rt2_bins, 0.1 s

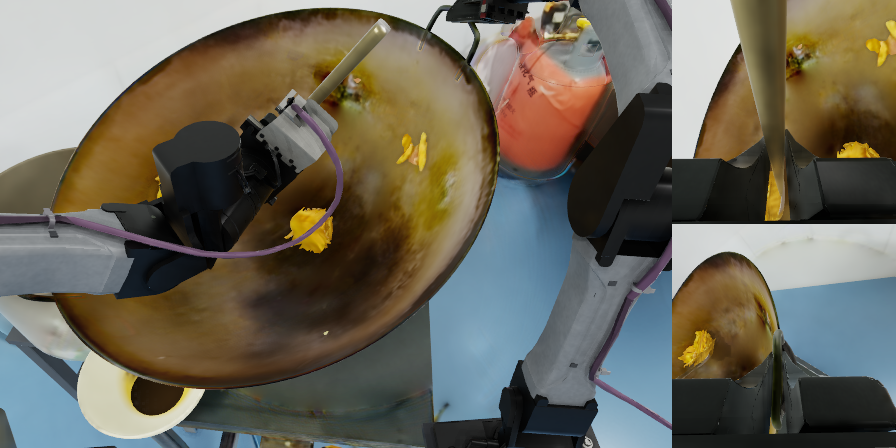R 505 -276 1097, 76 50 -41, 38 -86 -34, 8. L 337 -17 1011, 89 -44 -4, -39 -73 -56, 12. Camera -142 -40 1418, 63 -8 -77, -8 -100 4

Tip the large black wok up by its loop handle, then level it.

0 128 128 128 127 127 128 255 132 133 129 134 122 132 255
